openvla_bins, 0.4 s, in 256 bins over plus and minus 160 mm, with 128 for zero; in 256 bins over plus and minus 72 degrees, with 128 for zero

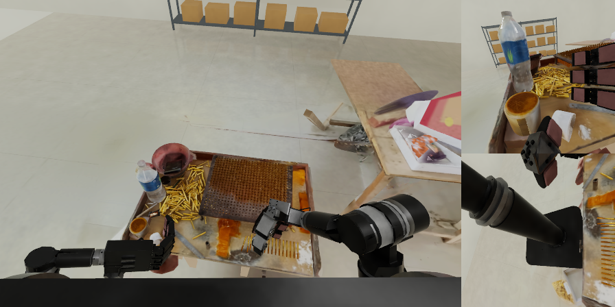R 95 273 623, -90 20 39, 43 61 66, 117, tips -38 84 168, 68 210 227, 66 238 202, 65 257 170. L -297 306 811, 19 52 83, -78 60 -20, 68, tips -25 -97 160, -17 -169 179, -23 -190 153, -22 -208 124. Base. Camera 893, 1 -64 -77

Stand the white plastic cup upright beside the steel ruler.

128 128 128 128 128 128 255 128 128 128 128 128 128 128 128 128 128 128 128 130 143 149 128 128 128 142 128 128 128 128 128 128 128 128 128 128 128 128 128 128 128
